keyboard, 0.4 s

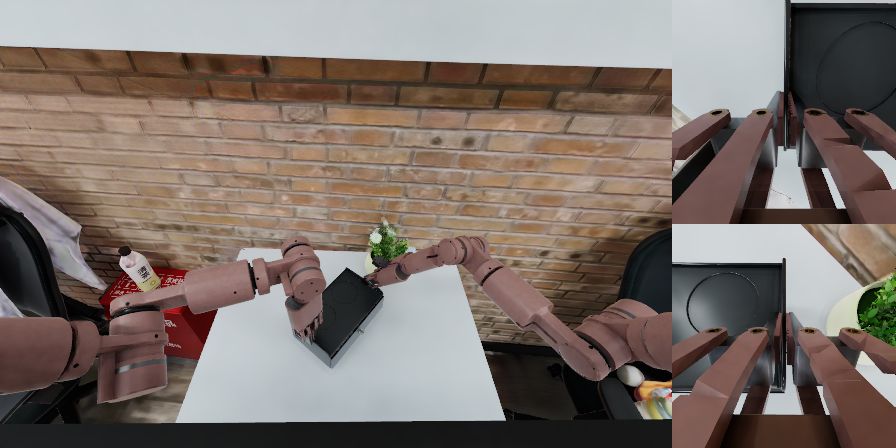R 93 726 518, -43 82 37, 64 -1 77, 4. L -67 729 340, 1 100 -3, 63 2 77, 4. Base. Camera 839, 0 69 72, 100 0 0

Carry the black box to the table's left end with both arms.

R> x4 L> x4 B 1 2 2.3
